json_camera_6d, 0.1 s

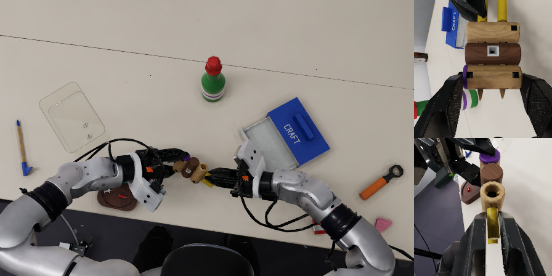R 10 79 888, -92 -10 37, 36 -58 73, 11. L -60 51 890, 82 -8 56, -40 61 68, 50. Camera 970, 0 -25 -97
{"right": {"position": [0.010, 0.079, 0.888], "rotation": [-0.146, -0.807, -0.572, 0.357, -0.582, 0.730], "gripper": 0.011}, "left": {"position": [-0.060, 0.051, 0.890], "rotation": [0.400, 0.787, -0.470, -0.401, 0.611, 0.682], "gripper": 0.050}}

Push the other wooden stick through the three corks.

{"right": {"position": [0.010, 0.080, 0.887], "rotation": [-0.150, -0.807, -0.572, 0.352, -0.584, 0.731], "gripper": 0.021}, "left": {"position": [-0.061, 0.050, 0.891], "rotation": [0.401, 0.787, -0.469, -0.401, 0.611, 0.682], "gripper": 0.009}}
